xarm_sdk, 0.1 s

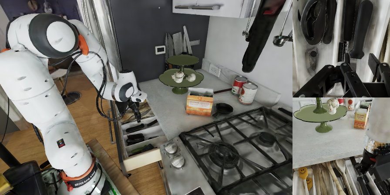R 396 123 -46, 4 -3 -100, 34 94 -1, 38. Camera 28 -482 592, 50 66 -56, 75 -65 -10
arm.set_servo_cartesian([395.8, 122.9, -45.7, -179.2, 2.6, 159.9])
arm.set_gripper_position(359)

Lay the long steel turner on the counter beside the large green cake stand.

arm.set_servo_cartesian([394.6, 133.6, -65.0, -179.8, -0.3, 155.6])
